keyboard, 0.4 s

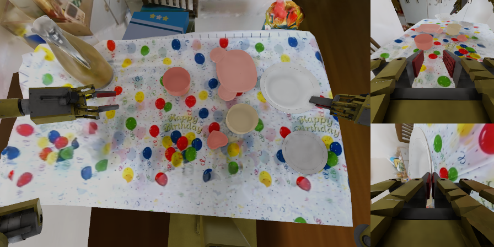R 396 540 205, -69 54 48, 44 84 -31, 3. L -267 485 203, 84 47 25, 29 0 -96, 39. Camera 621, -6 97 24, 100 7 0

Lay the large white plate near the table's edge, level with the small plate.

R> a93 r29 w10 q6 x3 L> z2
